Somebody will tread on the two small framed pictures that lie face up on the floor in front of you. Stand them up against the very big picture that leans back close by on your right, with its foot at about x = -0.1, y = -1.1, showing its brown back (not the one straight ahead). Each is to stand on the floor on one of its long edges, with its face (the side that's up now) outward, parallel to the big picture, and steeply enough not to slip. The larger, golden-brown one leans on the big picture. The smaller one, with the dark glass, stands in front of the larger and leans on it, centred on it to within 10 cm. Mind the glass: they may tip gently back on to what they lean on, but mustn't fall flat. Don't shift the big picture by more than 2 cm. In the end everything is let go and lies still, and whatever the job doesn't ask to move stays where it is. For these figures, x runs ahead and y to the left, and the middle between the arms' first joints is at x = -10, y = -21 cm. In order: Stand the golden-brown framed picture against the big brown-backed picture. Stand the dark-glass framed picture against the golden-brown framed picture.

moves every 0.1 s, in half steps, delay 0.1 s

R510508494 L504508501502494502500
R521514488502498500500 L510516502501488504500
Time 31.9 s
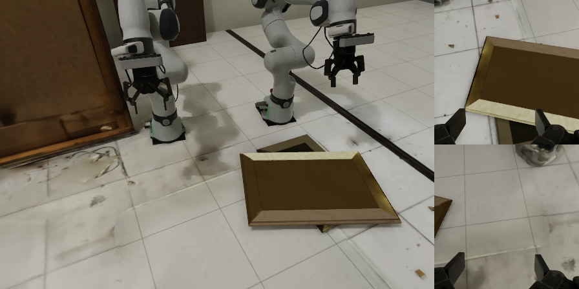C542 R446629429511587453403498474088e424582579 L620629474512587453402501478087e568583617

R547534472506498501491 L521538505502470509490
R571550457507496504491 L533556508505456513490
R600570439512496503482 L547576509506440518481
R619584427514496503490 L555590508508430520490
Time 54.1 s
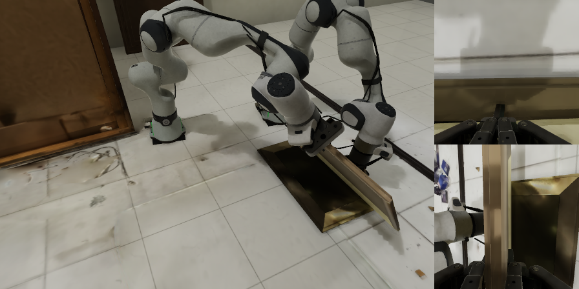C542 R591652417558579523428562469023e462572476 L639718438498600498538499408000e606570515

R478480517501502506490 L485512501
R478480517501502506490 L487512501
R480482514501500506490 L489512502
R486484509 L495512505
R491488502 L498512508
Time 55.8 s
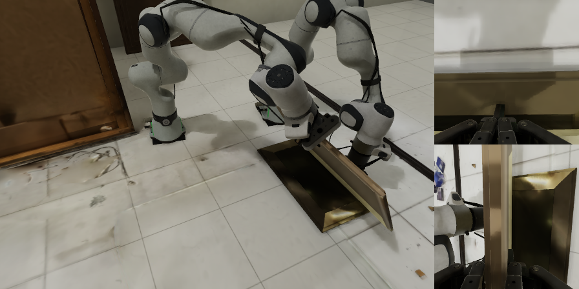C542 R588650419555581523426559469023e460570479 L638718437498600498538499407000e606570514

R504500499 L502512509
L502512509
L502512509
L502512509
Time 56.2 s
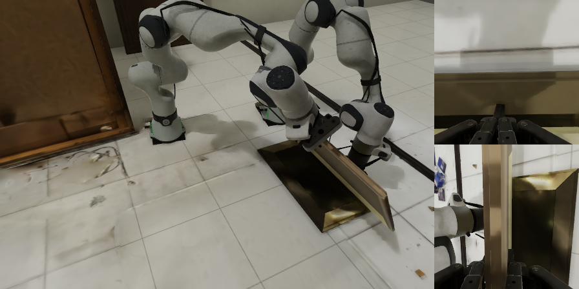C542 R589650419555580523426560469023e461570478 L638718437498600498538499407000e606570514

L502512509
R496490501497500505490 L506508510
R492480498495500511490 L509504512
R475452492490502526490 L518494519
R459430489485500538490 L527484525
R429404478480502553490 L535478543
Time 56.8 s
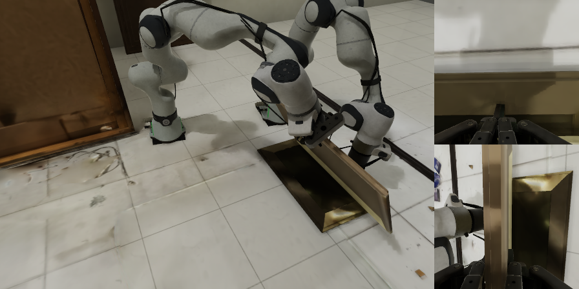C542 R588647418550584521422554467023e461570479 L638718437497600498538499408000e606570514

R407386467474502560490 L542472561
R375384455473504564490 L546474586
R353390444472504561490 L544476606
R330418443478510552490 L538478621
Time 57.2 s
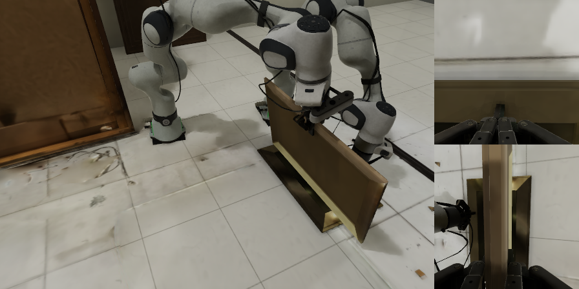C542 R575632414523597510411525463023e464569481 L641718441497600498540500408000e606569515

R316442444482514543490 L531480626
R500500500500500500490 L500500500500500500500
R500500500500500500490
R527510514 L497500479
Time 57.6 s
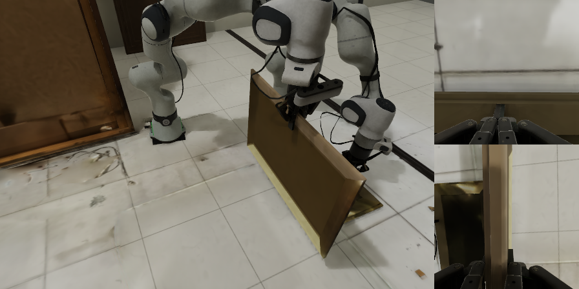C542 R559623407508600503406508466023e463568483 L642718445497600498540500408000e607568518

R508508508 L497500479
L497500479e500506490
R493498496 L503500488e504504493
R493498496 L506500491
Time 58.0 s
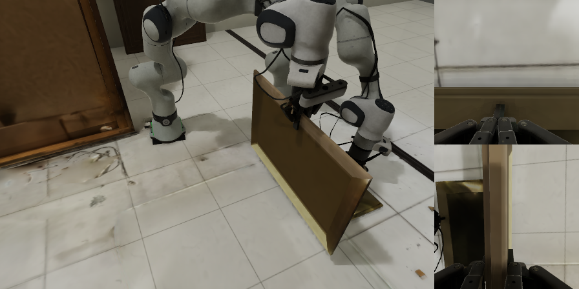C542 R562625409509600503407509465023e464568483 L641718443497600498539499408000e606568517

R493498496 L509500496e505504497
R494498499 L511500498
R496498501 L512500501
R499498504 L512500501
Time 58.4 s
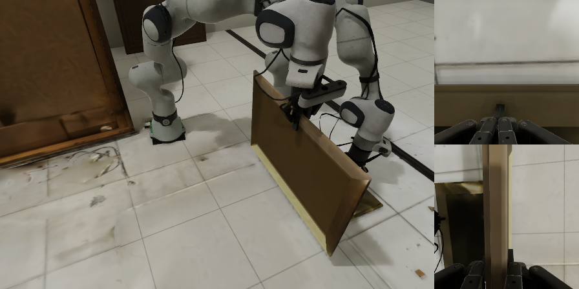C542 R561625408509600503407509466023e464568483 L640718442497600498539499408000e606568517

R501498506 L512500503
R499498506 L512500503
R497498503 L512500503
R495498503 L512500503
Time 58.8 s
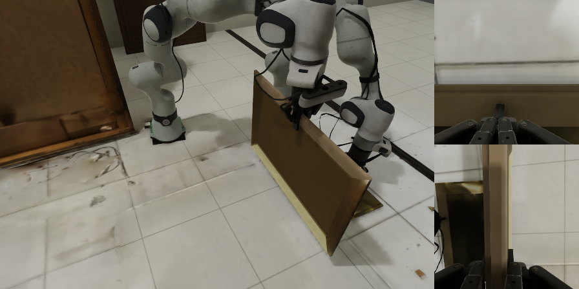C542 R562625408509600503407509466023e464568483 L640718442497600498540499408000e606568517

R496498501 L512500503
R496498501 L512500503
R496498501 L512500503
R496498501 L512500503
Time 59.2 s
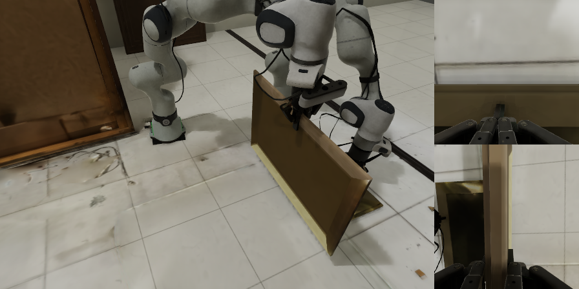C542 R561625408509600503407509465023e464568483 L640718442497600498540499408000e606568517

L512500503
L512500503
L512500503
L512500503
L512500503
R484500496499500504490 L512494503
R469500491498498508490 L512488503
R430498482495502511490 L512474503
R398496473493504515490 L512462503
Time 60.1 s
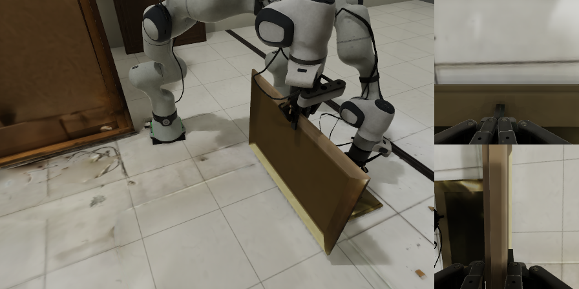C542 R559624408507600504407508464023e463568484 L640718442497600498540499408000e606568517

R353496469493512515490 L513446505
R318500469493518515490 L514432509
R298504477493526511490 L519430527
R292506488494530507490 L521430542
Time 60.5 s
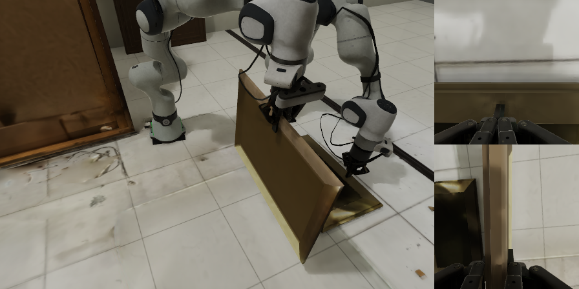C542 R541623402502600502405502470023e457564488 L640716441496600499539500408000e606568517

R297510493496532501490 L527440563
R304512497494532501490 L532452585502500498500
R308514495494534499490 L534464596
R311516492494534499490 L533470600
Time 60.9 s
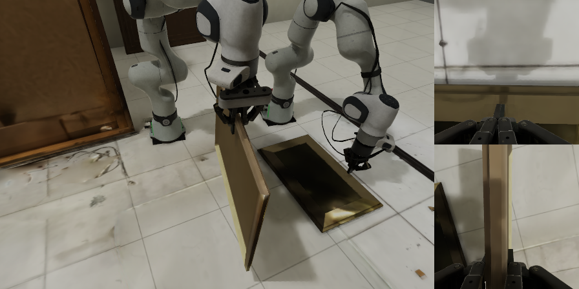C542 R510622399500600502401500486023e447558500 L642713445496600499541501409000e605566520

R313514490494532499490 L529478591
R316514487494532499490 L527482580498506498500
R319512486494532501490 L524488567497506497500
R319510484494532501490 L522490556497504497500
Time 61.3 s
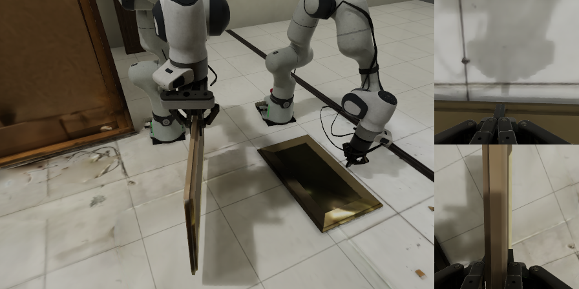C542 R481623398501600502400501503023e441555510 L644715455496600501540503409000e605565523

R321510484494532501490 L520486546495504497500
R319508484494532501490 L520482537495504497500
R316508487495532503490 L518478529497504497500
R316508489495532503490 L517474524
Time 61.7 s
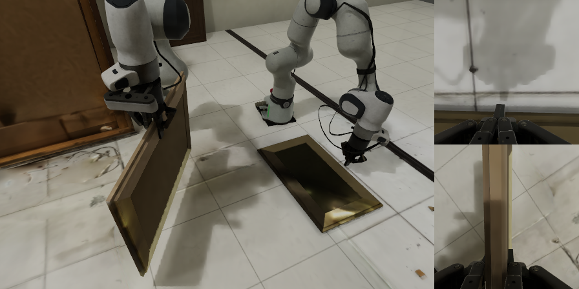C542 R453623396503600501402502521023e437555514 L645718459496600501540502408000e606565524

R315506495495532505490 L518472520
R313506501495530505490 L518472520
R313506513496530507490 L518472520
R313506521496530509490 L514472518
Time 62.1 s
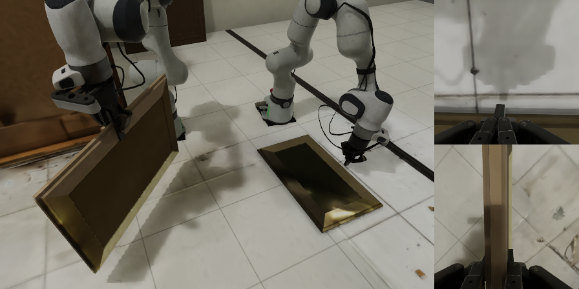C542 R425624396505600500407505538023e434555515 L646718460496600501539502408000e606564524

R312506533498530510490 L509474514
R314504542498530510490 L502480511
R317504555498530510490 L497488505
R319504564497532512490 L497498503
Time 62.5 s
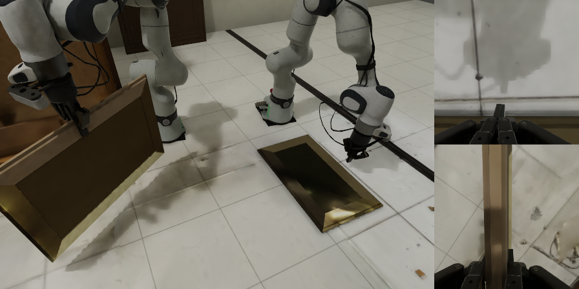C542 R398624401506600499415506553023e431555516 L648714462497600499539500408000e605563527

R325502575499532512490 L498504500
R332502583499530512490 L498506498
R339502593502530511490 L501506496
R344504602502530511490 L501506496
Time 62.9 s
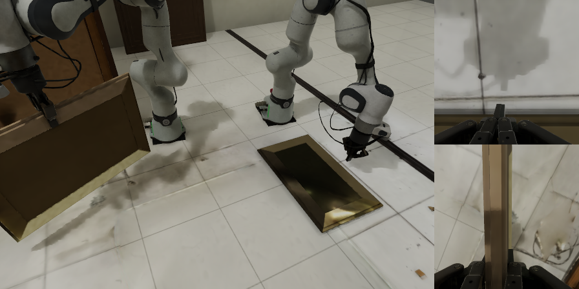C542 R372625413506600497426506567023e429555518 L647714463497600499539500408000e604562529

R350504611502530511490 L501506496
R354502619502530511490 L501506496
R361502626502530509490 L501506494
R368500632504530509490 L501504494
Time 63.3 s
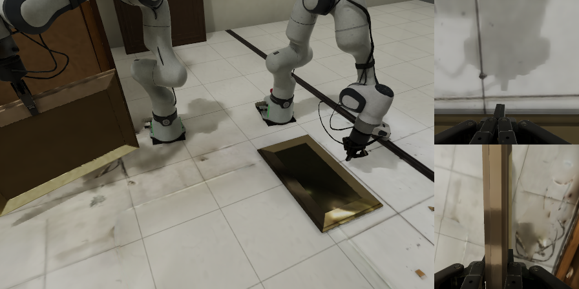C542 R349625430506600496439507579023e427555521 L647714463497600499539501408000e604562529

R375504634504528509490 L501504494
R384506634504526509490 L501504494
R397514626504520509490 L501504494
R407522618504514511490 L501504494
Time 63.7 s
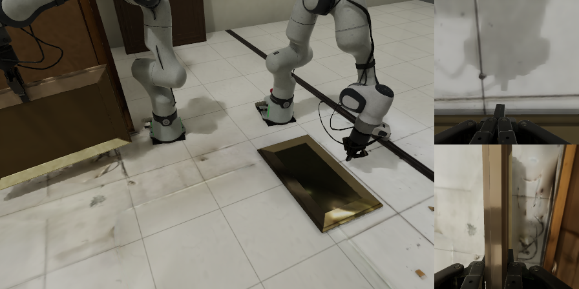C542 R332627451506600494452508587023e426555524 L647714463497600500538501408000e604562528

R425532598504508511490 L501504496
R438540582506502510490
R457536556506500510490
R469528538506498508490
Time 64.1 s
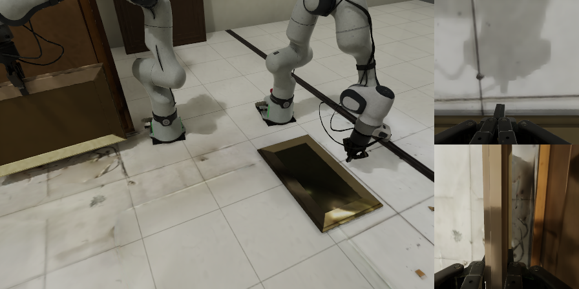C542 R322631468506600492457509590023e425556526 L647715462497600500538501407000e605563527

R475516519508498510490
R480506506508496510490
R482502500508496510490
R482500500508496510490
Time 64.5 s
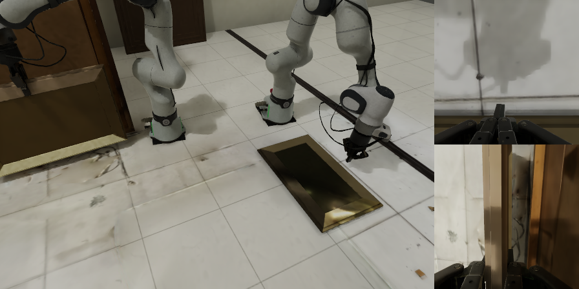C542 R320634471506599492458510590023e425556527 L647715462497600500538501407000e605563527

R484500500508498510490
R484500500508498510490
R486500499508498508490
R492500498505500505490
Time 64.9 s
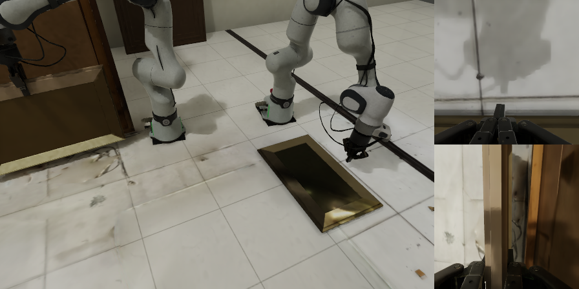C542 R319634471503600493456507590023e425556527 L647715462497600500538501408000e605563527

R497500497
hold
R497502503
R497502503
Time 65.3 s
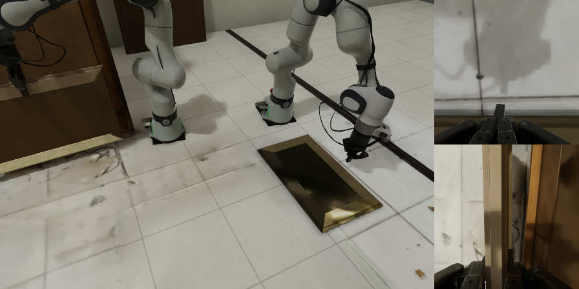C542 R318634471502600495455505589023e425556527 L647715462497600500538501408000e605563527

hold
hold
hold
hold
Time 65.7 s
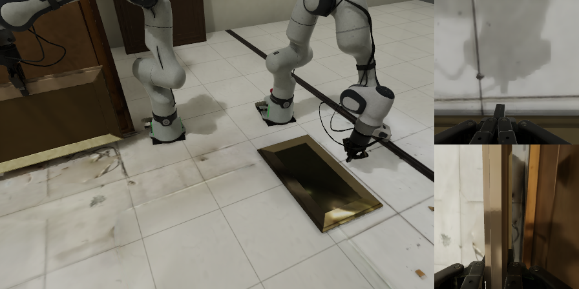C542 R318634471502600495457505590023e425556527 L647715462497600500538501408000e605563527

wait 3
R496508509
R494518519498504498490
R492526527498506498490
R491534533497508497490
R491534529495504497490
R493534523493502496490
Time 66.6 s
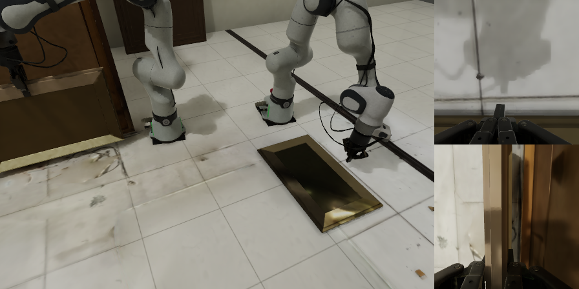C542 R317637475502600496460505591023e425556526 L647715462497600500538501408000e605563527

R497528512493500496490
R500526502493496496490
R503516497495496497518
R504510493494494499518
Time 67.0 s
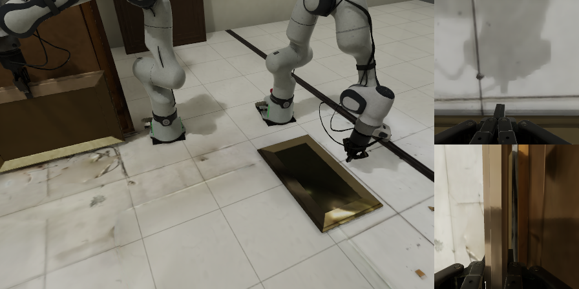C542 R316641478502600495462505592023e425556527 L647715462497600500538501408000e605563527

R502506492492494498518
R506506493493494496510
R512512494495494495500
R515514495495494495500
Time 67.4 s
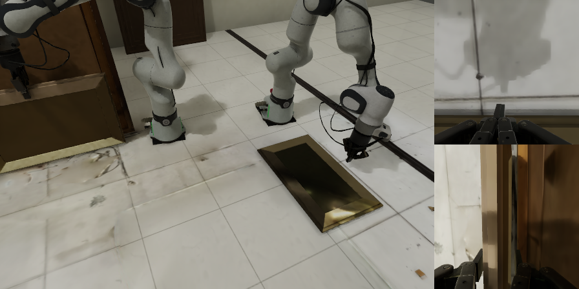C542 R314640478500600495462505592041e424556526 L647714462497600500538501408000e605563527

R515516497495496495500
R513514499497498495500
R510512500
R506506499
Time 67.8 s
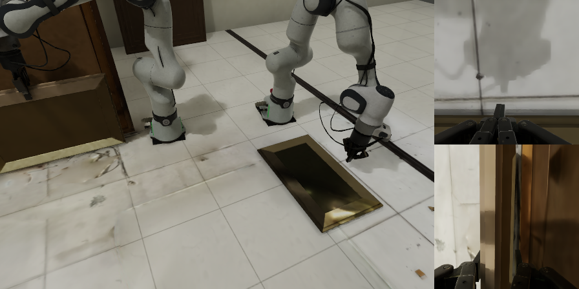C542 R315642477502600493460507591041e424556527 L647714462497600500538501408000e605563527

R502502498
R495486511502500500508
R488474524505500503508
R485470531519500508509
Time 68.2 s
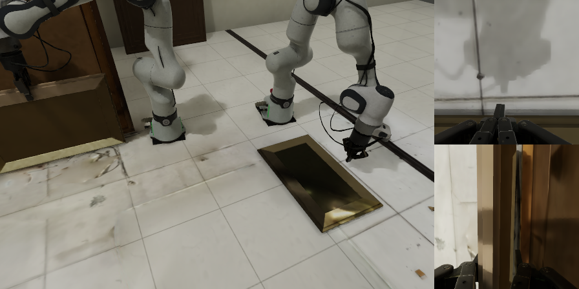C542 R316642478503600493460508591044e424556527 L647714462497600500538501408000e605563527

R483468539532500513500
R484472544543500518500
R487474540547502519500
R487476540548504521505
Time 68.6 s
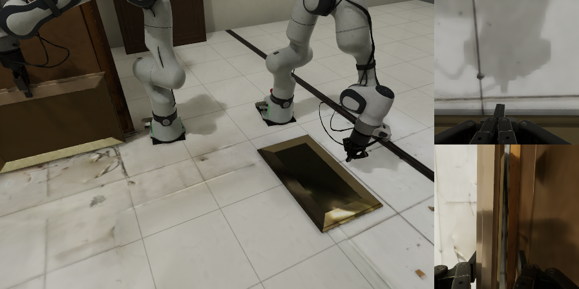C542 R313640482497600504458495591050e425556526 L647714462497600500538501408000e605563528

R484478544550506522505
R487466538539506517505
R489454530528506512500
R490444526520506511500
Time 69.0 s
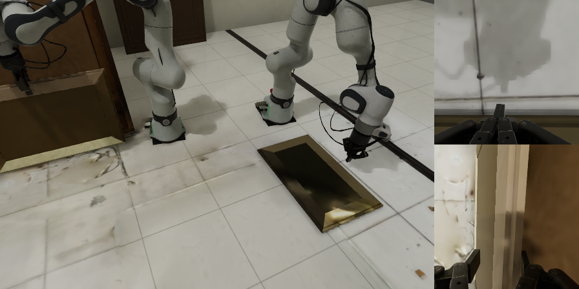C542 R312638486490597523458475587055e425555525 L647714462497600500538501408000e605563528

R488432526516508510500
R489442520514508509500
R492456517510508509500
R493472515511506507500
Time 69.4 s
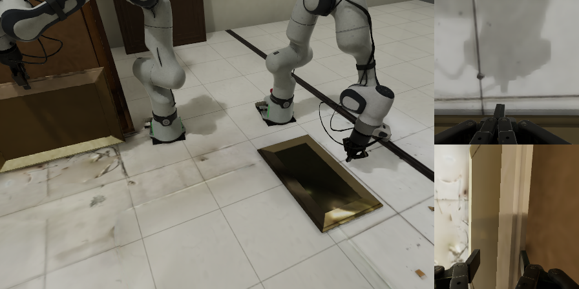C542 R311632487488596527459471586055e425555525 L647714462497600500538501408000e605563528

R495480515511506507500
R495482515511506507500
R495482515511506507500
R495484511507506506500
